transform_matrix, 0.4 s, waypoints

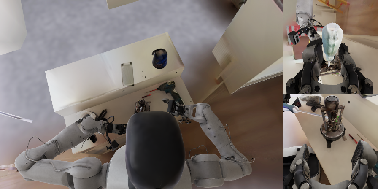R 340 -104 164, 25 91 -34, 97 -26 0, 94. L 210 78 167, -13 -96 -24, -18 26 -95, 30. Camera 70 16 1243, 32 -1 -95, -4 -100 -1
right matrix: 0.087 0.965 0.247 0.340 0.325 -0.262 0.909 -0.104 0.942 0.001 -0.337 0.164; gripper: 0.094
left matrix: -0.975 -0.176 -0.134 0.210 0.084 0.264 -0.961 0.078 0.205 -0.948 -0.242 0.167; gripper: 0.030

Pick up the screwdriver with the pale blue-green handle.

right matrix: 0.087 0.965 0.247 0.340 0.323 -0.262 0.910 -0.104 0.942 0.000 -0.334 0.164; gripper: 0.093
left matrix: -0.977 -0.172 -0.129 0.215 0.081 0.264 -0.961 0.078 0.199 -0.949 -0.244 0.168; gripper: 0.000
